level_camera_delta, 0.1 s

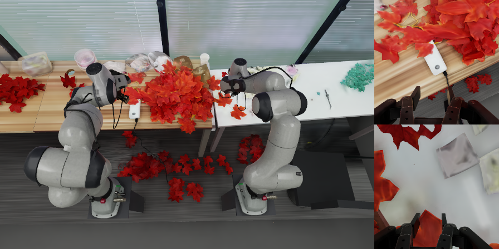R 319 1284 820, 2 100 1, 92 -1 -39, 40. L -354 1065 637, 7 99 15, 91 0 -42, 51. Camera 1323, 2 91 41, 100 -2 0

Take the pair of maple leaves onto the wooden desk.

R500487490499500501482 L500500500500500500501
